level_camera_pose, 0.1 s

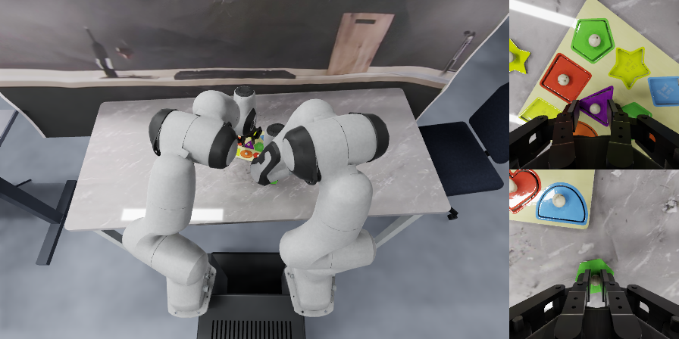R 54 1096 585, 0 100 -2, 98 0 -21, 12. L -58 1093 766, -1 100 0, 96 0 27, 33. Camera 1121, -2 87 49, 100 2 0
R514774396500600498598500479012 L486773441499600500596500527033

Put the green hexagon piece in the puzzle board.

R513768396500600499598500479000 L485754440500600500596500527034
